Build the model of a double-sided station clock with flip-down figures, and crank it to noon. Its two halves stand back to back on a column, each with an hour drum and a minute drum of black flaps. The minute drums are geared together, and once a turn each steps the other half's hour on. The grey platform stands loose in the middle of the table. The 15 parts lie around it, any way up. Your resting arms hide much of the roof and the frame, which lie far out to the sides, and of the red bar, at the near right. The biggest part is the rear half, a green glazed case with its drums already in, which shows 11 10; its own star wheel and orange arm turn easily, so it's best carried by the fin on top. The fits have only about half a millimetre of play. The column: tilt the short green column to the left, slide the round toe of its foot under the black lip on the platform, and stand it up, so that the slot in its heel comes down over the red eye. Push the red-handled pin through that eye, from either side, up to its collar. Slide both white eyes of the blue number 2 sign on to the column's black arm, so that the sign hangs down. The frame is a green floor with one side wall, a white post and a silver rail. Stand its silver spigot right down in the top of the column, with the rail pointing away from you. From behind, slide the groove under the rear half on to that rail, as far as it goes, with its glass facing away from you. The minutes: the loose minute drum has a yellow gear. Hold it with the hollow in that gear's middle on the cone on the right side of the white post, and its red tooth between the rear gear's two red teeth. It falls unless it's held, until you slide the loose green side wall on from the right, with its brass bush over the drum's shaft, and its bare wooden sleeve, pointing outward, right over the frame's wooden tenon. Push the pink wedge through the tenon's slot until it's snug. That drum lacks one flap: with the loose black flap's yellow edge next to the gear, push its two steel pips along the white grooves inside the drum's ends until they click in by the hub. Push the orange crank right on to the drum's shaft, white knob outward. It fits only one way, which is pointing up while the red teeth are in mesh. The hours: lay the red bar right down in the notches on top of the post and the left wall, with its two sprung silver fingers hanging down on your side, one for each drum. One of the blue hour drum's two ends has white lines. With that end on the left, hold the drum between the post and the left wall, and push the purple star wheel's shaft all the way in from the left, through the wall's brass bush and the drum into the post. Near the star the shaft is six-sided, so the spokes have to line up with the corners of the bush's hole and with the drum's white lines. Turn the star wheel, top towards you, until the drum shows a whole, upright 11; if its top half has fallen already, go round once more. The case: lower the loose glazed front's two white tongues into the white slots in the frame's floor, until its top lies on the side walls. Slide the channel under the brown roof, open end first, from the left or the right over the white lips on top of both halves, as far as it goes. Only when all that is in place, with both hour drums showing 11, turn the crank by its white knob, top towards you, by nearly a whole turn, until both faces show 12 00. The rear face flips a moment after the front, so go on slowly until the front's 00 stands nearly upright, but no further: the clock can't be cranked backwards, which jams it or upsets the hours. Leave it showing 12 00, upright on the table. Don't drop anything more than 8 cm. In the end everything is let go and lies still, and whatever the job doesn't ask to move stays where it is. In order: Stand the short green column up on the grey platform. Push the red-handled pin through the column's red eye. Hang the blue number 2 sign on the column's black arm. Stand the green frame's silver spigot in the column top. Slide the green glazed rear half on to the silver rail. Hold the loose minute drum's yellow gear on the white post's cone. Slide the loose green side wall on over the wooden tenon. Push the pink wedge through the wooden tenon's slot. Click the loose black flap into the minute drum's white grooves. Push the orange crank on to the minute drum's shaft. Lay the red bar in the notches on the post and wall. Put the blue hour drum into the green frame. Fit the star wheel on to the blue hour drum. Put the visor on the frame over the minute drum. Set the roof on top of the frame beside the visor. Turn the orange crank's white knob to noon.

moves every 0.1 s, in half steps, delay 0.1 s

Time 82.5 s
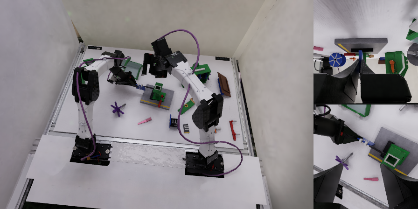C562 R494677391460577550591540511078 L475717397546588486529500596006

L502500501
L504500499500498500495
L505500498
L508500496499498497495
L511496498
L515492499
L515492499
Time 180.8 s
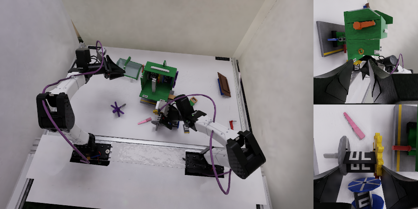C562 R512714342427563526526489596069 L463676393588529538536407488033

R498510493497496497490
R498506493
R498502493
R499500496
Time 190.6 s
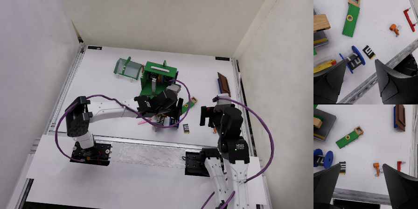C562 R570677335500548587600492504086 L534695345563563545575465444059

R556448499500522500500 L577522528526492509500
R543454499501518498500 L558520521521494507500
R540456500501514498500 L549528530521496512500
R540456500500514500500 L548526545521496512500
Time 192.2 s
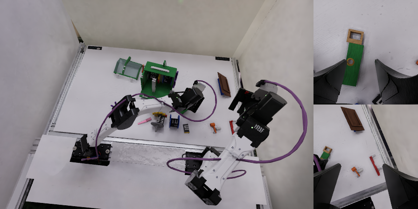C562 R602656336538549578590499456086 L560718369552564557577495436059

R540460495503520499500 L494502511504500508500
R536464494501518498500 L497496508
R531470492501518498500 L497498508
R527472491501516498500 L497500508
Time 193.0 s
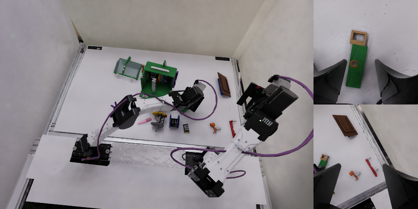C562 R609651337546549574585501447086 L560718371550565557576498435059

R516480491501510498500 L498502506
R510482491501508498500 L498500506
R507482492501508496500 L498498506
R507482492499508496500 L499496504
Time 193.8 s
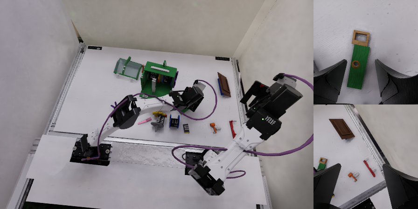C562 R612648336550549572582500443086 L559719372549565558577500436059

R501504498
hold
hold
hold
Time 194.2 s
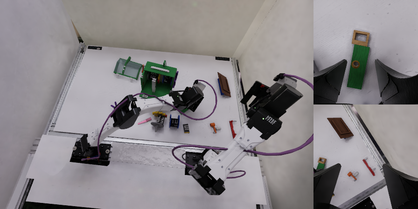C562 R612649336551550570581500442086 L559719372549565558577500436059

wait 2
L503508503
L505516508
L507526511500498500500
L510534514
L511530510
L511528510
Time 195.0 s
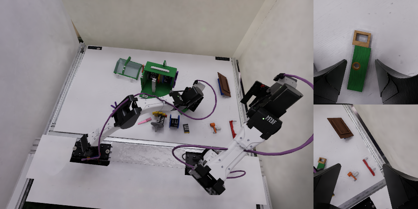C562 R612649336551550570581500442086 L559722373547566558577500436059

L514518509
L517514512502500494500
L517516512502500494500
L517518512
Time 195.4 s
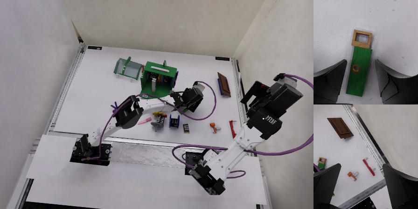C562 R612649336551550570581500442086 L560725373547567558577501437059

L515520512
L516518510
L514512507
L513506505
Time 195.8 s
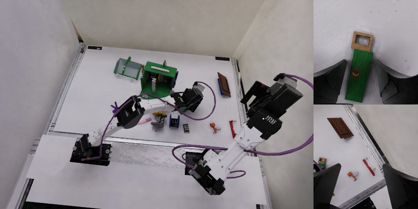C562 R612649336551550570581500442086 L560728375546567558578501437059

L511502504
L512500502
L512500502
L510500502
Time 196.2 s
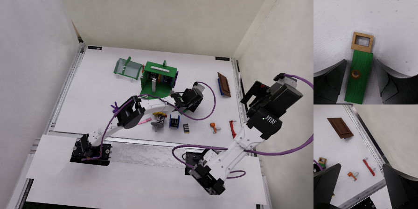C562 R612649336551550570581500442086 L560728375547567558578501437059

L510502502
L506504500
L504504499
hold
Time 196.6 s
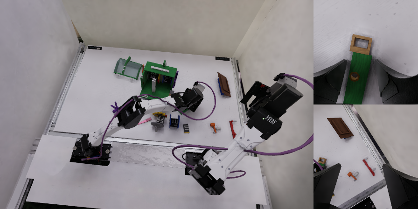C562 R612649336551550570581500442086 L562728375548565559578500437059

hold
hold
hold
L501498498500500500460
L501498498500500500460
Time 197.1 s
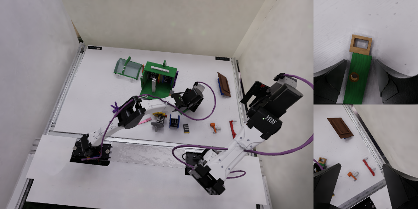C562 R612649336551550570581500442086 L562728375548565559578500437054

L501500498500500500460
L501500498500500500460
L499500497500500500460
L499500497500500500460
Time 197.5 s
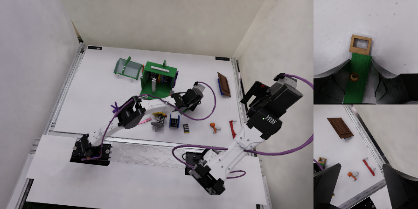C562 R612649336551550570581500442086 L562728375548565559578500437042

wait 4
L500500500500500500519
L500500500500500500519
L500500500500500500518
hold
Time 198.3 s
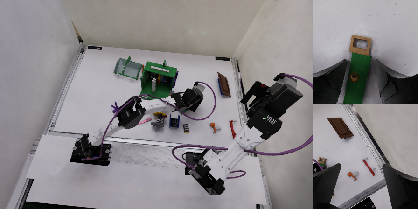C562 R612649336551550570581500442086 L562728375548565559578500437059

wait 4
L493478491
L485456484
L477434475
L475406470
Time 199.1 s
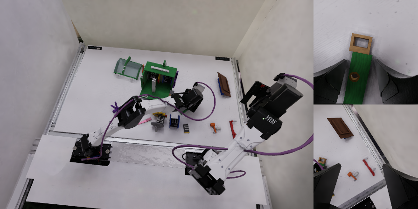C562 R612649336551550570581500442086 L561729375547566558578501437060

L486402474
L493418483502500494500
L493452489
L488476493
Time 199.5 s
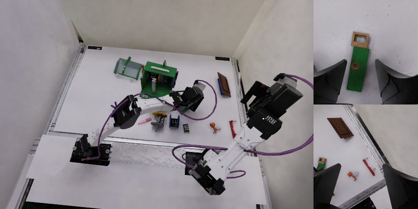C562 R612649336551550570581500442086 L560719372549565558577499436060

L488482493
L489482494
L491480495
L495476496
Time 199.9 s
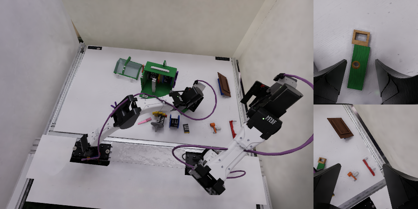C562 R612649336551550570581500442086 L559720372548566558577500436060

L499478497
L501484498
hold
L499508502
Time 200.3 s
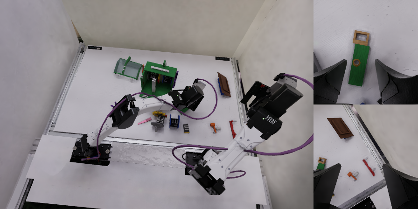C562 R612649336551550570581500442086 L559716371549565558577500436060

L499510502
L499510502
L499510502
L499510502
L499508502
L499508502
L500508500
L500508500
L502508501
L501506503
L502506501
L502506501
L502506501
L500508483500506500500
L499510468500514500500
L500510460500516500500
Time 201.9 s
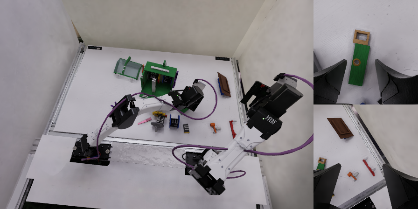C562 R612649336551550570581500442086 L558718371548566558577500436060

L508484477501518496500
L524450498503518486500
L529436515504518482500
L524440521504516484500
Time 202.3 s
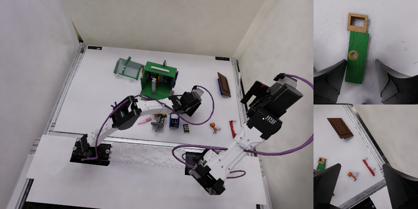C562 R612649336551550570581500442086 L556726367547569555574503432060

L520442528503514486500
L520444528503512486500
L522444527503512486500
L522448521503512486500
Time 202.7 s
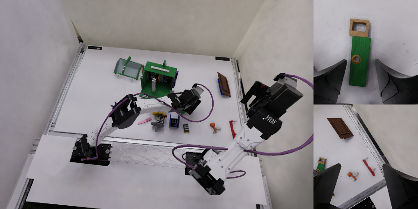C562 R612649336551550570581500442086 L556725370550569553571502430060

L522454516504510489500
L519460511503508491500
L518460509503508491500
L516464508502508490500
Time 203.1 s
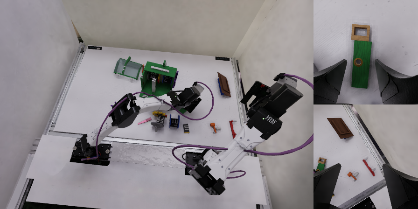C562 R612649336551550570581500442086 L557723371551568552570502429060

L514470507501508492500
L514470507501506492500
L512470507503504492500
L511474506503502492500
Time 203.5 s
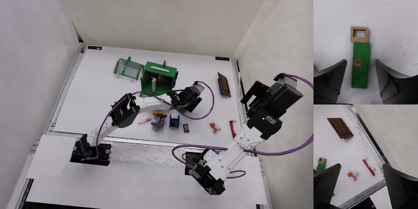C562 R612649336551550570581500442086 L558721372553567551569501427060

L506484502
L504486501
L502488501
L500488500
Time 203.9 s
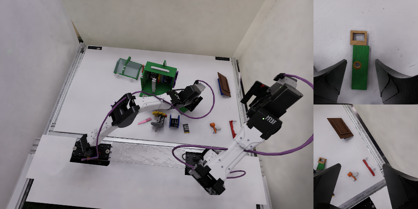C562 R612649336551550570581500442086 L559720372555566551568500427060

L500490500
L500490500
L499490502
L500492500
L498494499
hold
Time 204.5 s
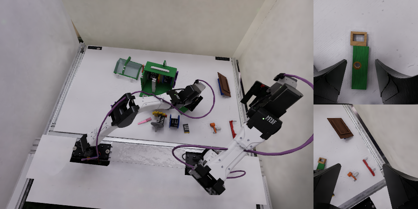C562 R612649336551550570581500442086 L559719372556565551568499427060

hold
L498508499
L496510501
L496510501
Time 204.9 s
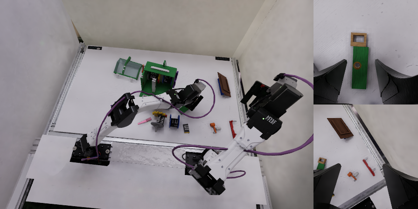C562 R612649336551550570581500442086 L559718372556565551568499427060

L498508499
L496510499
L496508501
L499518504
L504526508
L507534509
L509544512
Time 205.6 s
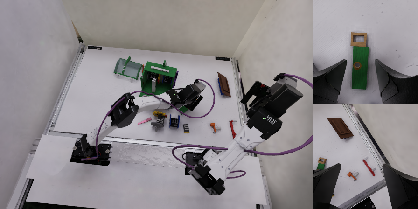C562 R612649336551550570581500442086 L559718372556565551568499427060

L507544511
L509554510
L509560510497502508500
L510562508497502508500
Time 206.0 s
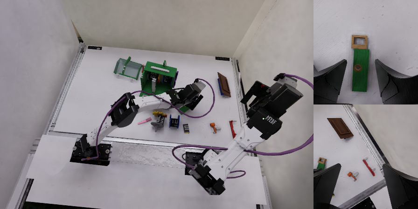C562 R612649336551550570581500442086 L560718373557564552568499427060

L512558509498502506500
L510552508
L514548509
L514544509
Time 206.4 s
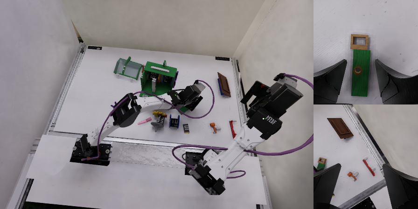C562 R612649336551550570581500442086 L560723374556565552569499427060

L512542507
L509538505
L508534503
L508532503
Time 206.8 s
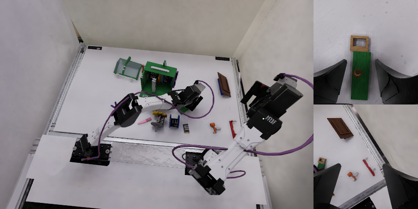C562 R612649336551550570581500442086 L561724375556565552569499427060

L508532503
L506532502
L503524499
L501510498
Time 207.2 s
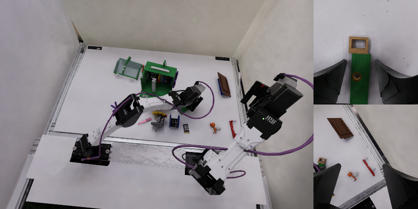C562 R612649336551550570581500442086 L562728375555565552568500427060

L503496499
L503490499
L500492500
L500494500
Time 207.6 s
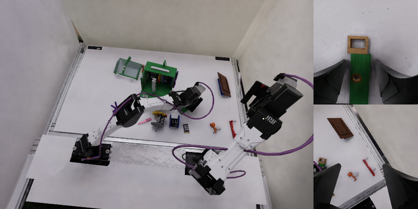C562 R612649336551550570581500442086 L562729375556566551568500426060

L500496500
L500496500
L498496499
L500496500
L498496499
L498496499
L500496500
L498496499
L498496499
L498496499
hold
L498496499
hold
L498496499500500500460
L498496499500500500460
L500496500500500500460
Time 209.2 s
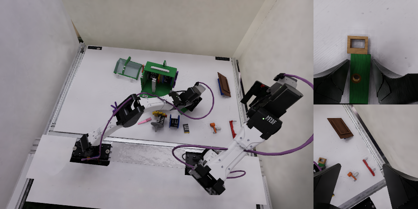C562 R612649336551550570581500442086 L562729375556566551568500426043

L498498499500500500462
L498498499500500500462
L498496499500500500462
L500496500
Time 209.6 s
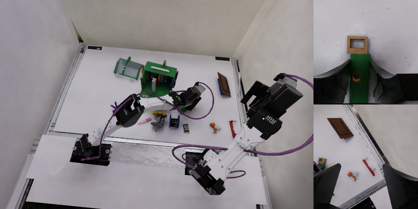C562 R612648336551550570581500442086 L562729375556566551568500426038

hold
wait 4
R480504501505486491473 L509470488
R460510505511472483473 L515444476
R462514505510472484481 L515444476
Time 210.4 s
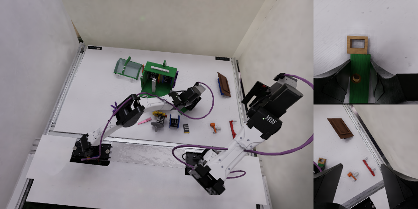C562 R612649336550549571582500443070 L562728375555566551568500426038

R453508506511468483500 L512422472494496494490
R457502512512466479500 L502412471489492490490
R459512515509464480500 L499410468484490490490
R459520515507464481500 L494400470479486486490
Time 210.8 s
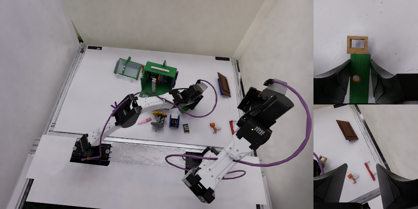C562 R605649335545539580588495453060 L562720372555567550568498427038

R457512514509464482500 L487398470476484483490
R454512515509462480500 L478404467470484483490
R464510512508470484500 L482432474474488489490
R459512513509468482500 L482434479471486487490
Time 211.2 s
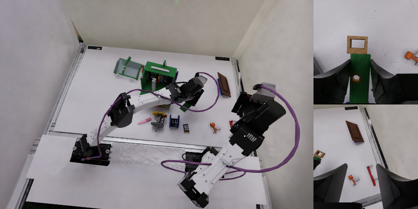C562 R599651336536532588593490466060 L560704369557567547572486432038

R455514512509464480500 L481434481467484484490
R455516512509464482500 L480444480467486486490
R445516510510458478500 L475428474462484482490
R440516512511454474500 L478412473457482478490
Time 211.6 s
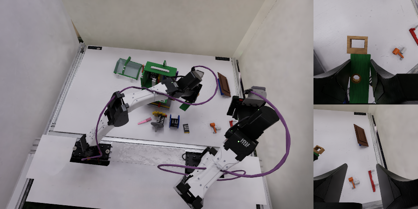C562 R594652337526526593596484477060 L557696367558570542576474440038

R430520511513450471500 L475406468451482476490
R426520512515446469500 L472408465447480475490
R424518511516446467500 L469416461444482478490
R424520511516444467500 L468422459442482477490
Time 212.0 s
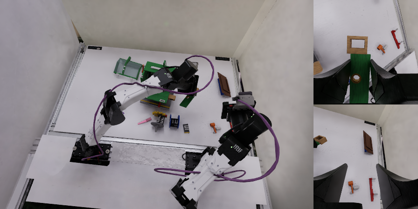C562 R585655337510517598596472495060 L553682365562570535577455454038

R422520510516444467500 L475426457440482476490
R420520509516444467500 L476432455440482478490
R418522509515444469500 L481440453439482480490
R421522506515446469500 L487446453439484480490
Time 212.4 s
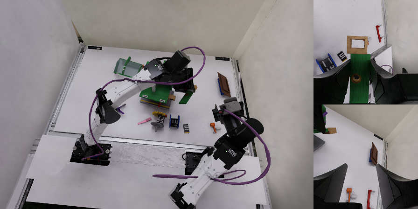C562 R575657338488509599590458515060 L548670361567570524574437475038

R426522505515448469500 L492456450439484480490
R428524504517450470500 L495462449439484480490
R428526504517450470500 L497474450438484482490
R435526502515454471500 L505478457444484480490
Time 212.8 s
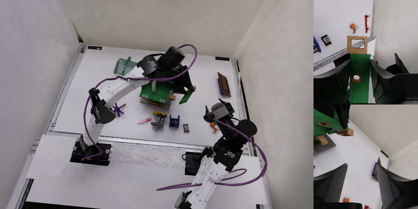C562 R564659339464504593577444532060 L545663355571569513570428500038

R453520502513466477500 L513482471456488482490
R461520501509472480500 L516486478464488483490
R467524503509476482500 L519486483467490484490
R467526503505476485500 L516494485471492485490
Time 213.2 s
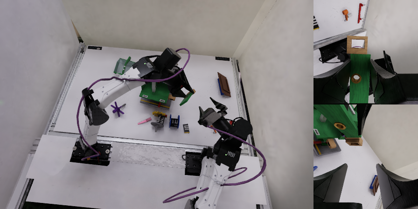C562 R556660339449502586563434540060 L543661350575567505565426520038

R471528502505478487500 L516492486473494486490
R477526505502482490500 L515492488477494487490
R485526505498488493500 L513492488473494486490
R490526505495492496500 L512494485469492485490
